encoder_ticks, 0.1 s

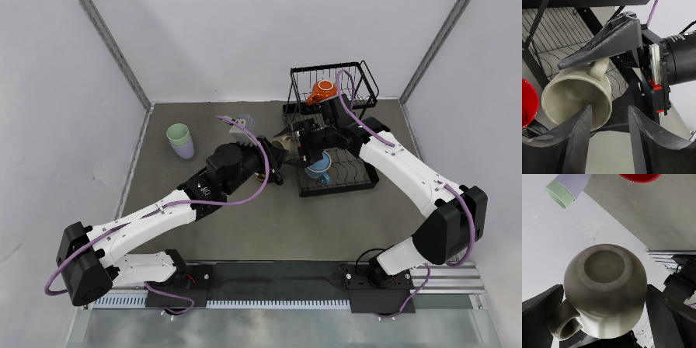R joints 28 89 80 -40 -27 99, 313 -18 253, 29 68 -67, -77 -25 -59, 73. L joints -50 70 52 11 -10 -33, 281 -8 289, 76 -64 -14, -48 -69 54, 32. Camera -111 21 859, 49 3 -87, 0 -100 -3
2366,3062,2960,1595,1738,3170,73,1477,2845,2637,2172,1931,1667,32

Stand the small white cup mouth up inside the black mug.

2366,3062,2960,1595,1738,3170,54,1465,2906,2640,2251,1915,1667,33
